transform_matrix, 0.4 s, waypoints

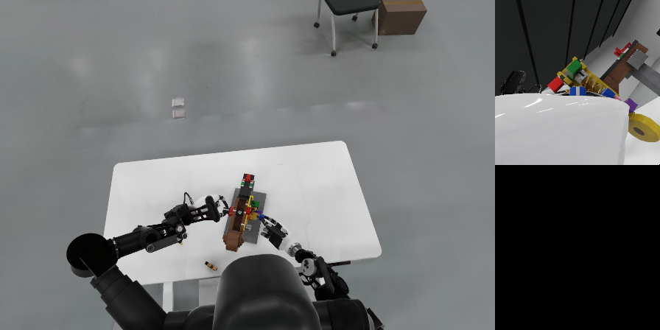R 352 -62 214, 65 63 43, 66 -17 -74, 18, tips -57 135 183, -64 172 195, -55 135 143, -77 133 138, -98 136 136. L 389 72 215, -21 -62 -76, 96 -27 -5, 19, tips 24 137 190, 30 175 202, 30 137 150, 52 135 148, 72 138 148. Camera 2 -7 1229, 50 -1 -87, -6 -100 -2
right matrix: 0.391 0.657 0.645 0.352 -0.760 -0.166 0.629 -0.062 0.520 -0.736 0.434 0.214; gripper: 0.018; thumb: -0.057 0.135 0.183; index: -0.064 0.172 0.195; middle: -0.055 0.135 0.143; ring: -0.077 0.133 0.138; little: -0.098 0.136 0.136
left matrix: 0.175 0.962 -0.208 0.389 0.739 -0.268 -0.618 0.072 -0.650 -0.046 -0.758 0.215; gripper: 0.019; thumb: 0.024 0.137 0.190; index: 0.030 0.175 0.202; middle: 0.030 0.137 0.150; ring: 0.052 0.135 0.148; little: 0.072 0.138 0.148

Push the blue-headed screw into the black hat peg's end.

right matrix: 0.397 0.659 0.639 0.350 -0.761 -0.154 0.631 -0.062 0.514 -0.736 0.440 0.216; gripper: 0.000
left matrix: 0.179 0.961 -0.212 0.389 0.736 -0.274 -0.619 0.072 -0.653 -0.045 -0.756 0.215; gripper: 0.000; thumb: 0.024 0.136 0.191
